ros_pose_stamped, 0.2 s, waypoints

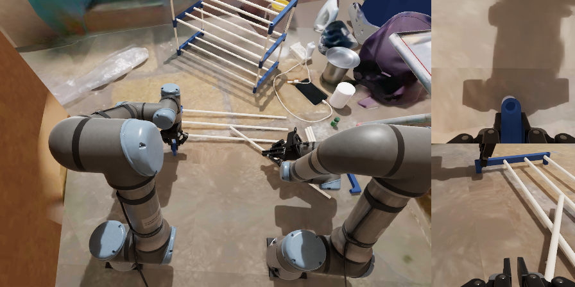R 420 -240 74, 22 81 -55, 97 -26 0, 11. L 454 183 38, -26 5 -96, 1 100 5, 22. Camera -118 -30 1004, 53 2 -85, 5 -100 1
right_pose: {position: {x: 0.4202, y: -0.2401, z: 0.0743}, orientation: {x: -0.700, y: -0.535, z: -0.375, w: 0.289}}
right_gripper: {position: 0.0113}
left_pose: {position: {x: 0.4537, y: 0.1827, z: 0.0377}, orientation: {x: -0.001, y: -0.991, z: -0.023, w: 0.132}}
left_gripper: {position: 0.0223}

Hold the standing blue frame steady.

right_pose: {position: {x: 0.4204, y: -0.2785, z: 0.0614}, orientation: {x: -0.764, y: -0.443, z: -0.406, w: 0.235}}
right_gripper: {position: 0.0323}
left_pose: {position: {x: 0.4604, y: 0.1828, z: 0.0378}, orientation: {x: -0.001, y: -0.991, z: -0.023, w: 0.131}}
left_gripper: {position: 0.0361}
